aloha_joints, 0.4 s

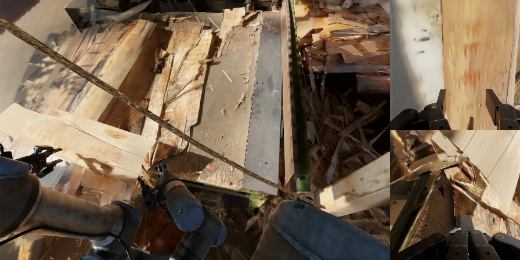R joints -22 -98 -149 25 76 -66, 357 147 148, 49 58 -65, 58 34 74, 0. L joints -3 -98 -124 -52 46 5, 339 637 147, 69 -9 -71, 71 -8 70, 48. Camera 161 -121 861, 48 22 -85, 23 -97 -12
[-0.051, -1.710, -2.169, -0.911, 0.804, 0.085, 0.55, -0.383, -1.716, -2.596, 0.435, 1.334, -1.149, 0.00]

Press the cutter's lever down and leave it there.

[-0.062, -1.673, -2.146, -0.943, 0.893, 0.058, 0.55, -0.409, -1.585, -2.592, 0.188, 1.419, -1.243, 0.00]
